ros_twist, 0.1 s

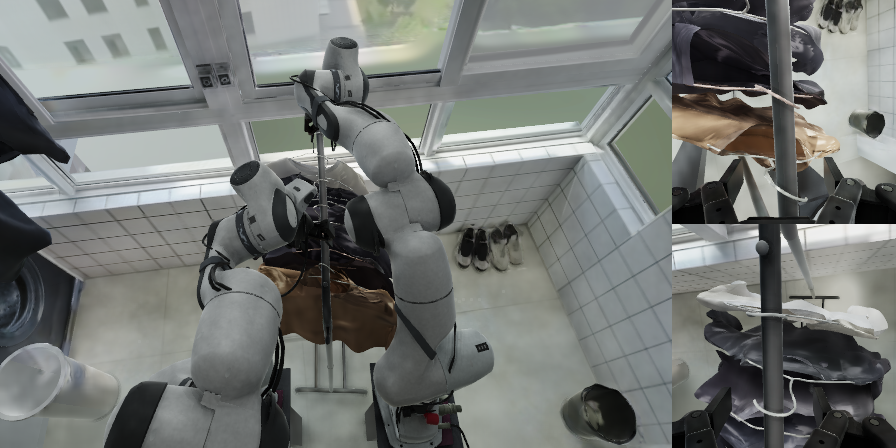R 728 -27 1354, 0 17 -99, -1 -99 -17, 71. L 337 4 1368, -1 -38 -93, -1 -93 38, 70. Camera -142 -19 2300, 50 -3 -86, -6 -100 0

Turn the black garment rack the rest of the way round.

right_twist: {linear: {x: 0.005, y: 0.022, z: -0.111}, angular: {x: 0.00, y: 0.00, z: 0.00}}
right_gripper: {position: 0.070}
left_twist: {linear: {x: 0.001, y: -0.038, z: -0.105}, angular: {x: 0.00, y: 0.00, z: 0.00}}
left_gripper: {position: 0.070}
